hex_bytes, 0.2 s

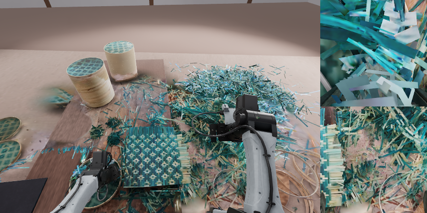R 258 541 362, -3 90 44, 100 2 2, 98. L -256 810 302, 0 93 38, 84 -20 50, 64. Camera 847, 0 71 70, 100 1 0

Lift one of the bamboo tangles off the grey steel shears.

8008008008008008000007FC7FC7FF80080080067E
